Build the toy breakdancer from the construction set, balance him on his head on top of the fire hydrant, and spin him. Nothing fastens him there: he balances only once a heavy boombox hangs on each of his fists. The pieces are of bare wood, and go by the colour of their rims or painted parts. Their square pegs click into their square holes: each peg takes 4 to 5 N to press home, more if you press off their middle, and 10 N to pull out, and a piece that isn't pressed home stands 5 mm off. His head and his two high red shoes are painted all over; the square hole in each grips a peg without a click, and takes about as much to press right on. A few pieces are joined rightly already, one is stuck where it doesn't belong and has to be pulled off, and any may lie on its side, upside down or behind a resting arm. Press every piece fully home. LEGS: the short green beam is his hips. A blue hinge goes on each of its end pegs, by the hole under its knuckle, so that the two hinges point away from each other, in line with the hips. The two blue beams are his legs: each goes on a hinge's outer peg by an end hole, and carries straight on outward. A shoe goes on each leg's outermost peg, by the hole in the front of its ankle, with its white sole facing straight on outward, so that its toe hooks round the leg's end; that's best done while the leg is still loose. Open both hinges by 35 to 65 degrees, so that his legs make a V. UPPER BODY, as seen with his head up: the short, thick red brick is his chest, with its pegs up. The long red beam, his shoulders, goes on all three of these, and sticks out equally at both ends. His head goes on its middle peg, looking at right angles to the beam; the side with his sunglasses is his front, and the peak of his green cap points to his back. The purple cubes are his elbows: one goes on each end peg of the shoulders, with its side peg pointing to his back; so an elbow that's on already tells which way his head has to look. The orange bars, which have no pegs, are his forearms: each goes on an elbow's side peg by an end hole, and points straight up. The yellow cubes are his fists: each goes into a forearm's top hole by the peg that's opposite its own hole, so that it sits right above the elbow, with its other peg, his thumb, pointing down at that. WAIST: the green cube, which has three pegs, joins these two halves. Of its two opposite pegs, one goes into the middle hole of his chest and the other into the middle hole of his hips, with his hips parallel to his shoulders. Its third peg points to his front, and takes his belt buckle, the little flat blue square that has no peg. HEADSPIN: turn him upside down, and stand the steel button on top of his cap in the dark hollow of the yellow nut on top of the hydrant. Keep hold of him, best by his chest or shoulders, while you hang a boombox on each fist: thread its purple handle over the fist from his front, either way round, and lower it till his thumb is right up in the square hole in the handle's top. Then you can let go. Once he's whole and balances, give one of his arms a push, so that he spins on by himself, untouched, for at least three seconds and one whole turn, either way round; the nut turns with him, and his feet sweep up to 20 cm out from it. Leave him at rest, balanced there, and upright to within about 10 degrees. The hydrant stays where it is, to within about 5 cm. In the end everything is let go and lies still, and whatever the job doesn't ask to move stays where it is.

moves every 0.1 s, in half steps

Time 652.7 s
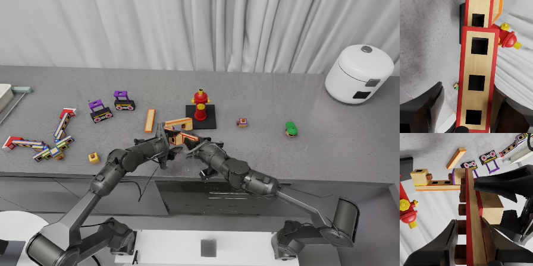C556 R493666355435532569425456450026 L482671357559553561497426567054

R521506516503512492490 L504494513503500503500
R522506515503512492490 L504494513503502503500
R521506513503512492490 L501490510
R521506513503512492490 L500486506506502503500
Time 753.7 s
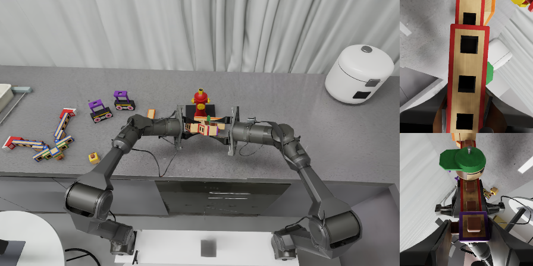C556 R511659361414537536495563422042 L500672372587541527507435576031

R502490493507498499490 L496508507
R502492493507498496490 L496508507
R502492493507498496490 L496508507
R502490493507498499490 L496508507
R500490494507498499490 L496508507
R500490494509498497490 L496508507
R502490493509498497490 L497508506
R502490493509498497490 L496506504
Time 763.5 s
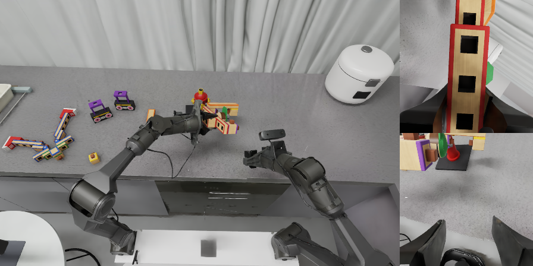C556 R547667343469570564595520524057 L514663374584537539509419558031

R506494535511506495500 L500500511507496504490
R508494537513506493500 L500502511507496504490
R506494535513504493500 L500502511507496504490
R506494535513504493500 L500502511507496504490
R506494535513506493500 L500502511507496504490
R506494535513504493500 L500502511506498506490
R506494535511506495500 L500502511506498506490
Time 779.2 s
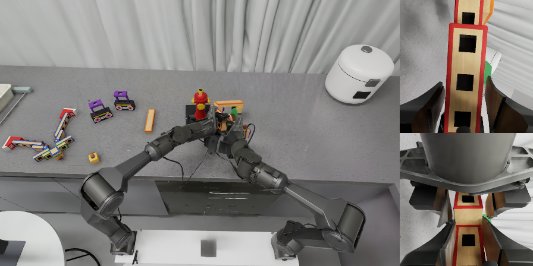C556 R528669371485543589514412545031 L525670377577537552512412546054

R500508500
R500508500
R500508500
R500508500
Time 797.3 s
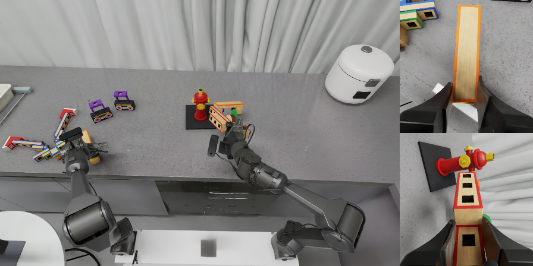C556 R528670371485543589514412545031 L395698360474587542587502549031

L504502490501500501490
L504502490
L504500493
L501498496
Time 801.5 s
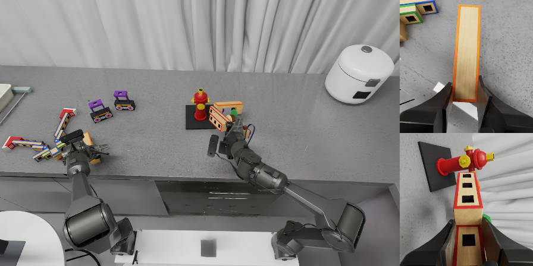C556 R528670371485543589514412545031 L396699358474587541587503549031

L500498500
L500502500500502500490
L500504500
L500506500499500499490
hold
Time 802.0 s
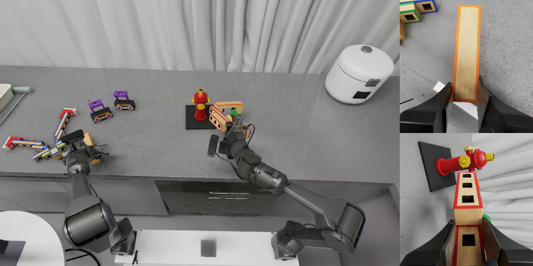C556 R528670371485543589514412545031 L396699359475588540587503549031

hold
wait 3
L500506497499500499490
L501516496494500497490
L504526490492500494490
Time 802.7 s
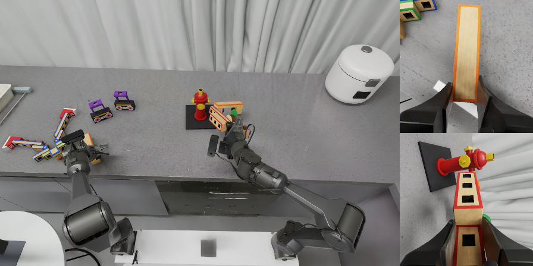C556 R528670371485543589514412545031 L396700359475588540587503549031

L507532485487500493490
L507534485487500493490
L509538480486500491490
L510540479486500491490
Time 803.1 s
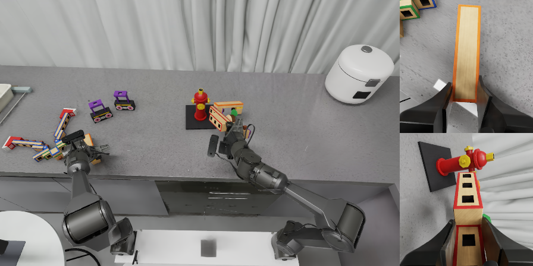C556 R528670371485543589514412545031 L396701359476589539587503549031

L510544476485500490490
L513546473482500490490
L513546473482500490490
L515550472482500490490
L515556469479500487490
L515556469480500488490
L515554469480500488490
L515554469480500488490
L515554469480500488490
L515554469480500488490
L515554469480500488490
L516554471480500488490
L516554471480500488490
L515554469480500488490
L515554469480500488490
L510536479487500493490
L504518490494500497490
L501508496499500499490
L499498501504500501490
L497498503496500499490
L496500507487500493490
L493498510480500488490
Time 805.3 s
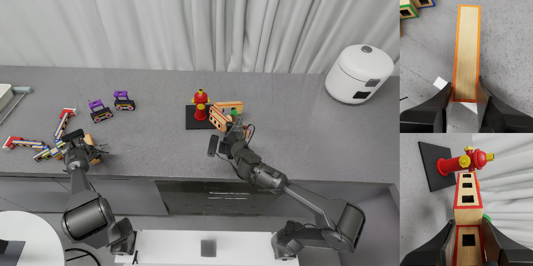C556 R528670371485543589514412545031 L395701360478591536587502549031

L493500510476500487490
L494500508476500487490
L496500507476500487490
L497502503478500488490
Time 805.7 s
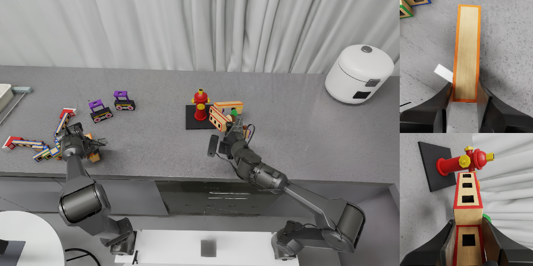C556 R528670371485543589514412545031 L394701363484596525588502548031

L497502500479498490490
L497502497483498491490
L499502493486498494490
L500502492492500497490
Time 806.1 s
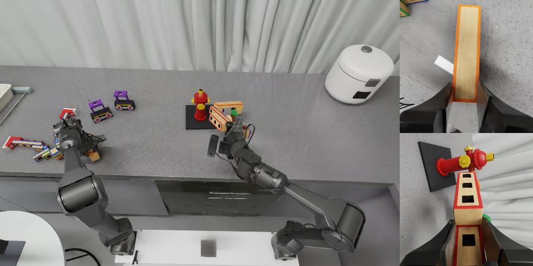C556 R528670371485543589514412545031 L393701364488598518588502548031

L500502492494500497490
L502502490
L502502490
L502502490
L502502490
L502502490
L502502490
L502502490
L502502490
L503502492
L503502492
L502502493
L502502493
L502502493
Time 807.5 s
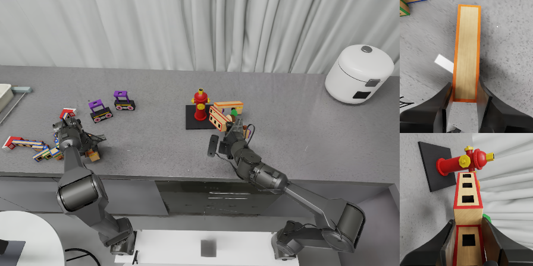C556 R528670371485543589514412545031 L393701364489598517588502548031

L503502494
L502502493
L502502493
L503502494
L503502494
L503502494
L502502493
L503502494
L501502496
L501502496
L501502496497500500524
L501502496497500500524
L501502496499500501519
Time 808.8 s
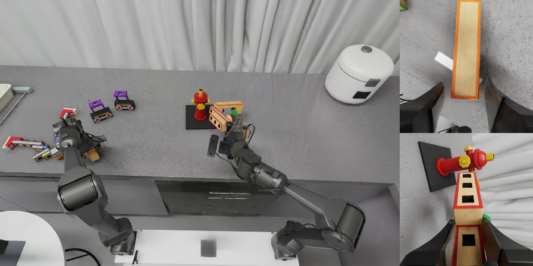C556 R528670371485543589514412545031 L394702363490598515588502548052

hold
hold
hold
hold
hold
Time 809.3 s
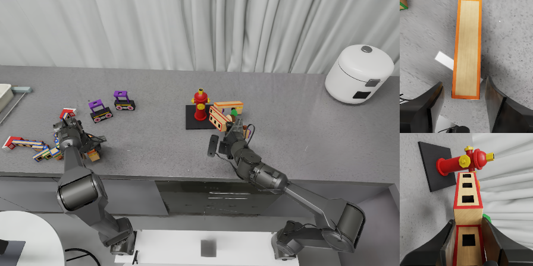C556 R528670371485543589514412545031 L393702363490598514588502548053

L499496501
L500494503
L501494501
L501496501
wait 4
L493502515504500501500
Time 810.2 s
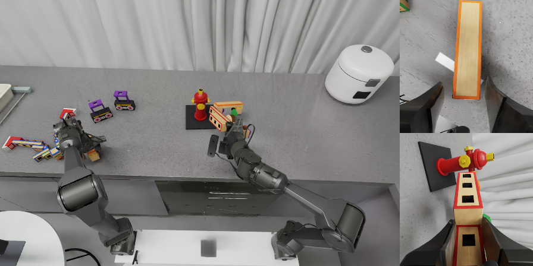C556 R528670371485543589514412545031 L393702363489598515588503548053

L484506532510500504500
L477510545514500506500
L472514552514500506500
L471514553513500507500
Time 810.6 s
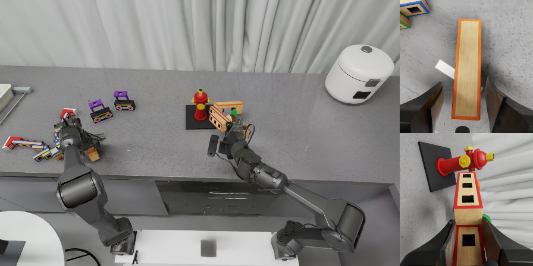C556 R528670371485543589514412545031 L390703369485597521588503548053

L471512556514500509500
L471508559517500509500
L472506557517500509500
L479500545513500507500
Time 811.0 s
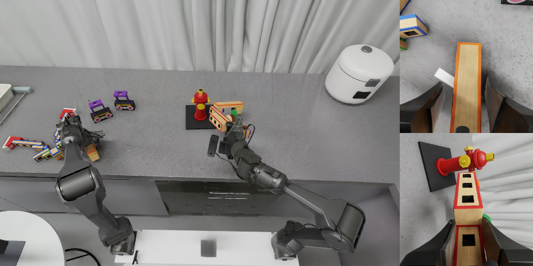C556 R528670371485543589514412545031 L386706375482595527587503549053

L482502539511500506500
L484502535511500506500
L484502535511500506500
L488498528510500504500
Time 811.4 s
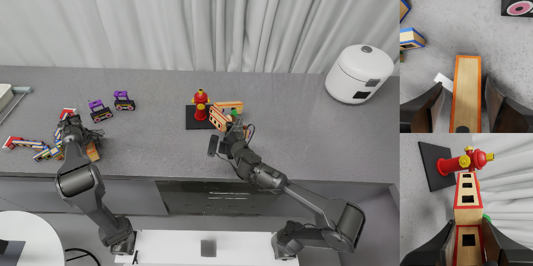C556 R528670371485543589514412545031 L384708379480593530587503549053

L490498524510500504500
L488498525510500504500
L490500524508500503500
L491502522508500503500
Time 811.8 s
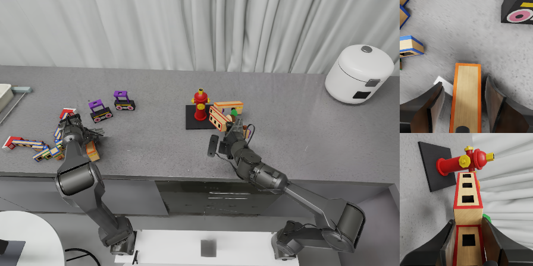C556 R528670371485543589514412545031 L383709381479592532587503549053

L490502524508500503500
L491498520507500504500
L494498514506500503500
L496494513
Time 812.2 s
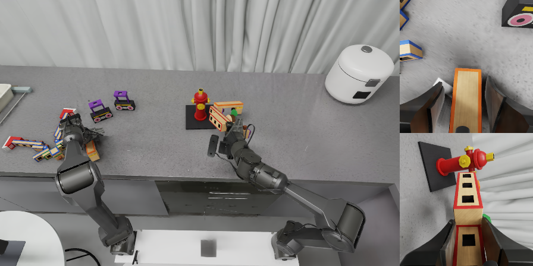C556 R528670371485543589514412545031 L383710382478592534587503549053

L497494511
L497494511
L497494511
L497494511
L497494511
L497494511
L498494510
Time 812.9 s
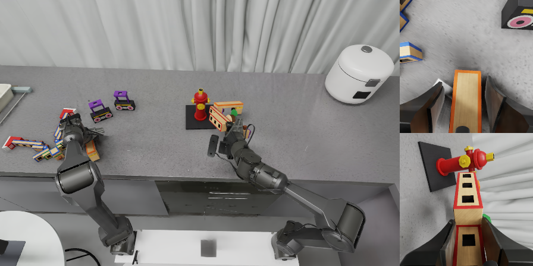C556 R528670371485543589514412545031 L382709382478591534587503549053

L498496507
L499496504
L499496504
L499496504
L499496504
L499496504
L499496504
L499494504
L499494504
L500496503
L500496503
L500496503
L499496501
L499496501
L499496501
L497494503
L497494503
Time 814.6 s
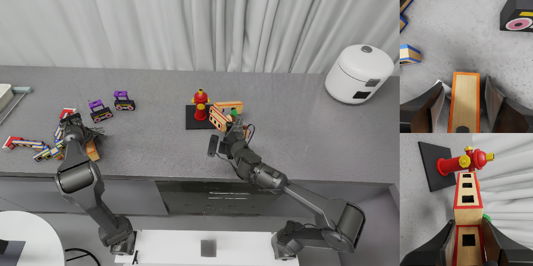C556 R528670371485543589514412545031 L382709383478591535587502549053

L499494504
L499496501
hold
hold
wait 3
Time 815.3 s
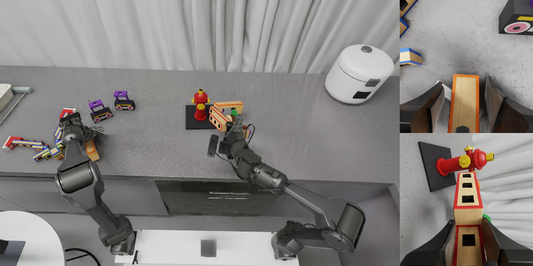C556 R528670371485543589514412545031 L382709384477591536587502549053

L500500500500500500460
L500500500500500500460
L500500500500500500462
L500502500500500500470
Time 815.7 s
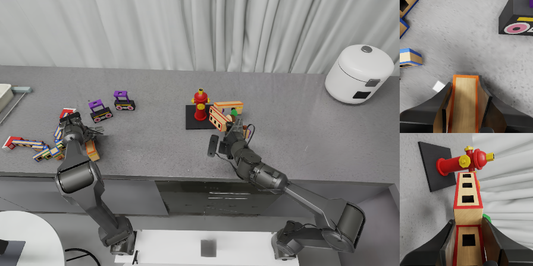C556 R528670371485543589514412545031 L382708384477591536587503549031

L500500500500500500470
L500502500500500500470
L500502500
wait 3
R506492503497504508490 L501474499
R510484504497508517490 L501448499
R517474506495514527490 L508426514504512510490
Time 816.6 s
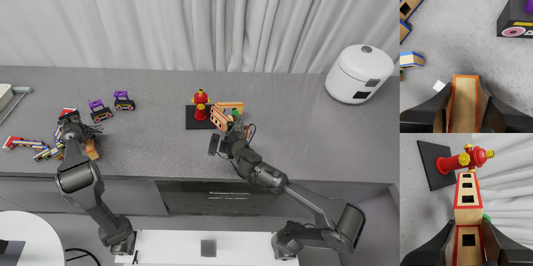C556 R530670372486544588518413546031 L382705384477591536587502549031

R520464506494518537490 L517414526507522519490
R523462503494522542490 L525414537511530526490
R525462500492522544490 L529418542512534530490
R525464500492522544490 L532420542514536531490
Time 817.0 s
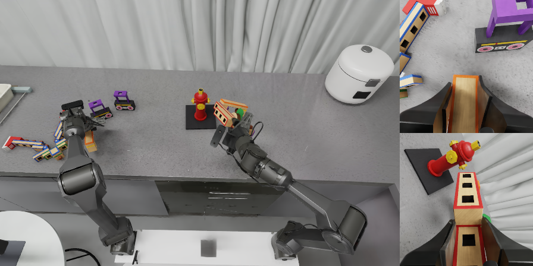C556 R533666373488546588540421547031 L387695390474587543593511536031

R525464500492522544490 L532418544516536534490
R521464499492522544490 L533412546518536536490
R520464498494520545490 L536408546519536537490
R518462496494518545490 L539404543521536539490
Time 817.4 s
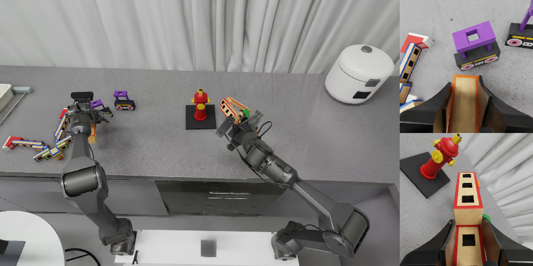C556 R537663373490548587561434543031 L394686397470579553595524518031

R516462496495518547490 L540400542522536537490
R513460496495518547490 L542396540523534539490
R510460496495516547490 L546394539525534537490
R509462494495516547490 L549390536526534539490
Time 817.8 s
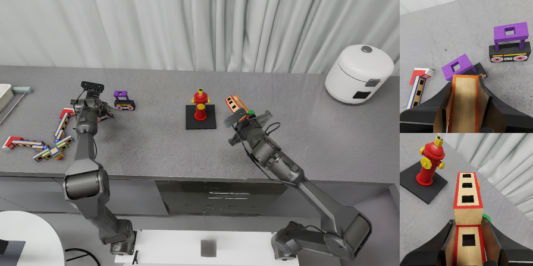C556 R541659373491550586578450537031 L402675403469570564592539502031

R506466494496514548490 L552388533526534539490
R501468496496514548490 L553386529526534539490
R500470497495514549490 L556382526529532539490
R496472499495514549490 L559380521532532539490
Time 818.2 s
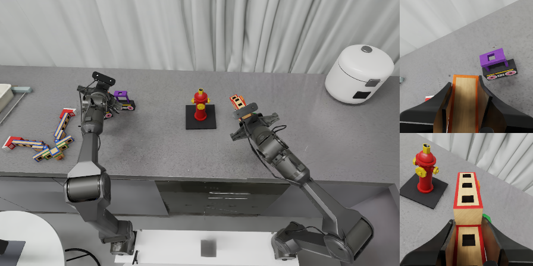C556 R544658373491553584591470529031 L411663407471559575583555490031

R494476497493512548490 L562378518532532539490
R490478498495512549490 L563374514532532539490
R489478500495512549490 L565372510533530537490
R486474500495512549490 L568370504535530539490
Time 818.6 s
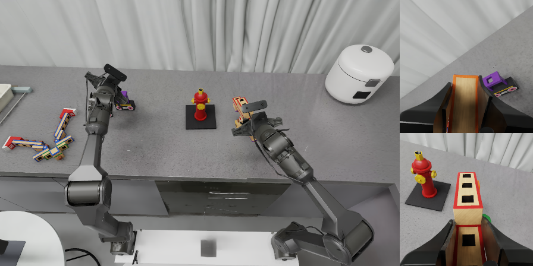C556 R545658372489557582598491519031 L422651409475546585570570483031

R486472500496512551490 L569370500537530539490
R484472501496512551490 L572370494537528539490
R484472501496512551490 L572372491537528539490
R483468503498512552490 L575384491536528537490
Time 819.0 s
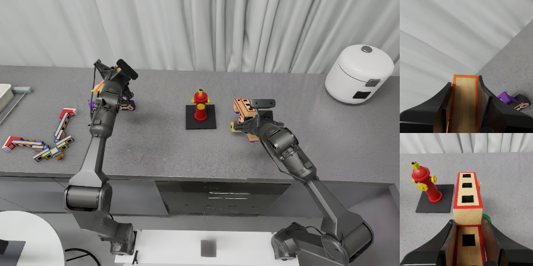C556 R546659372487560579599513507031 L434638409482531593553583483031

R482466501498512552490 L577396490535530539490
R480464502499514554490 L579418493532530539490
R480460502499514554490 L582432496530532540490
R480458502499512554490 L585450496529532539490
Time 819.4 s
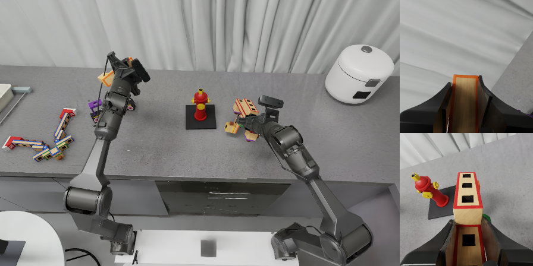C556 R547658372483561577594533494031 L446631409494518598533593485031

R479456504499512554490 L588468499526532539490
R477460502503506541490 L562472495521522527490
R476462504508502528490 L535468494517514514490
R476464504511496520490 L514468492514508506490
